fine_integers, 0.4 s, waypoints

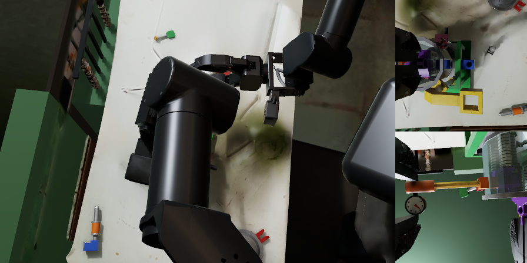R 423 -216 188, 97 24 -2, 4 -5 100, 52. L 426 -32 246, 0 -6 -100, 100 0 0, 5. Camera 304 198 1105, 8 -29 -96, -97 -26 0
42321,-21644,18787,11534,13791,14146,5183,42559,-3156,24609,21892,21915,-668,505

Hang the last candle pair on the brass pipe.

42313,-21643,18775,11531,13787,14154,3810,42602,-3141,24167,21891,21917,-652,0
